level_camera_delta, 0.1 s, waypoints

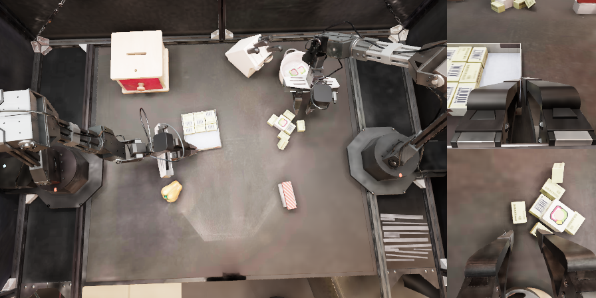R 240 868 310, -5 83 -55, -100 -8 -2, 27. L -88 890 196, 90 42 13, 15 -1 -99, 1. Camera 917, 0 98 22, 100 0 0

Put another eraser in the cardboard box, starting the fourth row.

R503506486497498497494 L500500500501500501499
